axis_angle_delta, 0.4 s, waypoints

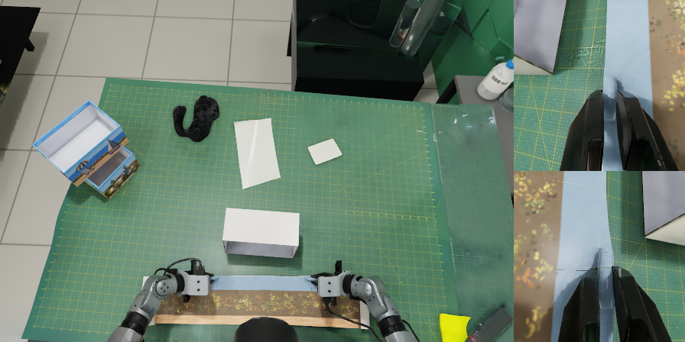R 273 -127 41, 19 71 -67, 95 5 32, 9. L 250 166 40, 30 -68 -68, -94 -9 -33, 9. Camera 52 38 1151, 44 2 -90, 8 -100 2

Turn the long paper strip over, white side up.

right position: 0.7 -0.2 3.9; rotation: 0.05 -1.00 -0.02 24.4; gripper: 0.0
left position: 1.1 -0.1 4.1; rotation: 0.09 -1.00 -0.04 24.3; gripper: 0.0
